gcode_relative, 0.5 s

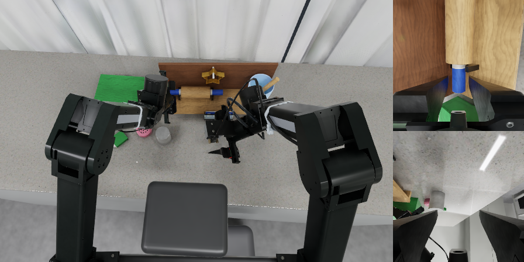R 341 -41 103, -8 71 -70, -99 -15 -3, 64. L 536 82 64, 69 -23 -69, -71 0 -71, 32. Camera 90 -10 814, 37 2 -93, 0 -100 -2

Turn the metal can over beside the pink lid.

T1 G91 G1 X38.0 Y92.9 Z-31.2 A10.6 B2.7 C-7.3 S64.1
T2 G91 G1 X-15.9 Y29.2 Z24.1 A9.5 B0.4 C-7.3 S32.3
